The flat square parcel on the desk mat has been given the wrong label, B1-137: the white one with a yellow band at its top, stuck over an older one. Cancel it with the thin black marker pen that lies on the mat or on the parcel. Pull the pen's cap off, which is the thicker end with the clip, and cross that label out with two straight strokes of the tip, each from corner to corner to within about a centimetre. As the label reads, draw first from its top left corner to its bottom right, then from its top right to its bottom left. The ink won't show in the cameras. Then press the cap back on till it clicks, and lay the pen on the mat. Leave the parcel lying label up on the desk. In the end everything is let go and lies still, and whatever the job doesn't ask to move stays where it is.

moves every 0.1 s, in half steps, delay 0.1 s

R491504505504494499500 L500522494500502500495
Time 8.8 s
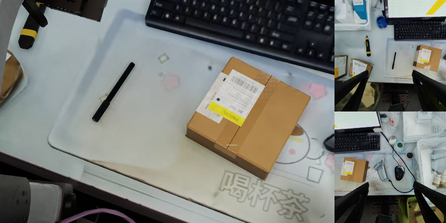C565 R598644318515588545594501466090 L468646365515589542595499469090

R484508509507486496500 L501542489500506500495
R474512515512478495500 L502564482503508500487
R463508519519470494500 L504564483507512499489
R460502525522466494500 L505560488511512498494
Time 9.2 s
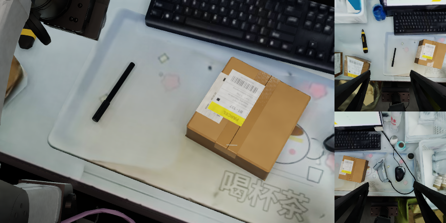C565 R596647319514587547596500472090 L468658360515592536594498467075

R460502527523464493493 L506560495514514498489
R460502530523464493493 L506562498516514497489
R459504532523464493500 L506562498516514497494
R459502532526464493500 L507562499514514495489
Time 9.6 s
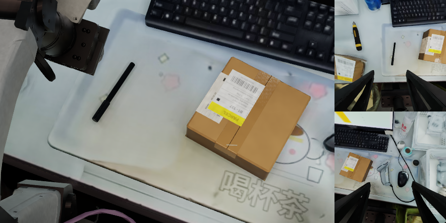C565 R591650322508582556599499487083 L467671355516592535592498462065

R459500532526462493500 L508562500514516495489
R459500532526462493500 L508562500514516495494
R459498532526462493493 L508564500514514495492
R456500531526462493493 L510564502516514497492
